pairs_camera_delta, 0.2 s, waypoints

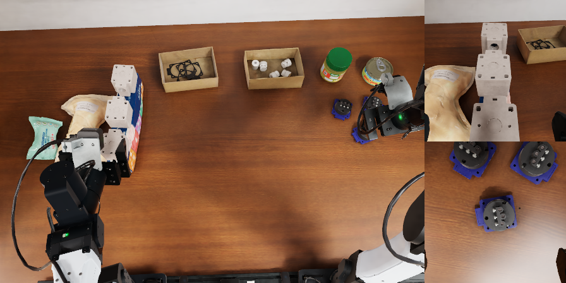R 410 -44 854, -3 10 99, 98 -19 5, 96. L -238 5 772, 2 -69 72, 100 1 -2, 89. Camera 900, -1 -36 -93

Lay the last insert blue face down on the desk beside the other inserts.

done
